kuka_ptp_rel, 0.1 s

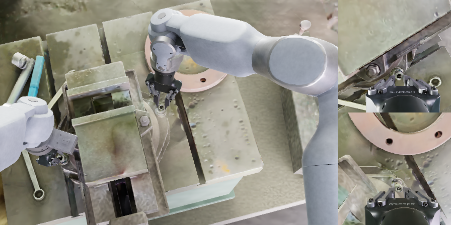R joints -147 -81 75 64 -146 -24 62, 511 -50 51, -22 12 -97, -52 -85 1, 19. L joints 124 65 -44 -101 -41 3 35, 434 248 49, 0 1 -100, -85 53 1, 19. Camera 97 35 1199, 32 -8 -94, -25 -97 0

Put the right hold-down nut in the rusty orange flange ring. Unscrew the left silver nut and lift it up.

R: PTP_REL {A1 -0.06, A2 0.13, A3 0.37, A4 0.09, A5 -0.24, A6 0.13, A7 0.13}
R: GRIP(0.0)
L: PTP_REL {A1 -0.11, A2 0.02, A3 -0.01, A4 -0.03, A5 -0.04, A6 0.01, A7 0.04}
L: GRIP(0.0)
